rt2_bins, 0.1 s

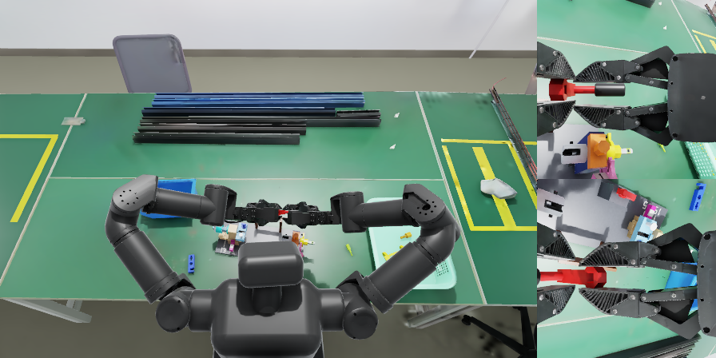R 417 -68 234, 40 57 -72, 87 0 48, 30. L 410 -35 246, 37 -62 -70, -88 1 -47, 26. Camera -161 -12 1384, 54 1 -84, 1 -100 -1

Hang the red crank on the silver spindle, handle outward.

0 128 128 127 128 128 128 181 128 128 128 128 128 128 255
